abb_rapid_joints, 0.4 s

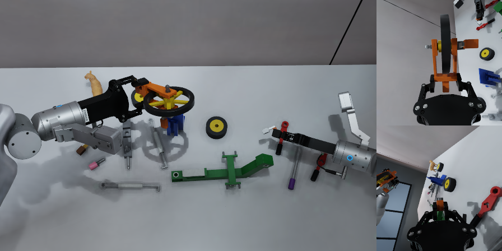R joints 41 33 -41 -47 79 45 51, 561 -135 86, 37 92 -15, 33 -28 -90, 13. L joints -72 59 81 -72 -22 -39 -26, 576 181 251, 48 -85 -21, -52 -8 -85, 44. Camera 110 81 1052, 44 0 -90, 1 -100 0
T_ROB_R: MoveAbsJ [40.8,32.8,-41.3,-47.3,78.8,44.9,51.0], vmax, fine, tool0;
T_ROB_R: g_MoveTo 13.3;
T_ROB_L: MoveAbsJ [-71.9,58.5,81.0,-71.7,-21.8,-39.4,-25.8], vmax, fine, tool0;
T_ROB_L: g_MoveTo 43.6;

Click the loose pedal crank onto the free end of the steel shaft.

T_ROB_R: MoveAbsJ [40.9,32.4,-41.4,-47.0,78.7,45.1,51.2], vmax, fine, tool0;
T_ROB_R: g_MoveTo 0.0;
T_ROB_L: MoveAbsJ [-71.6,58.2,79.1,-71.0,-0.4,-45.3,-11.8], vmax, fine, tool0;
T_ROB_L: g_MoveTo 0.0;
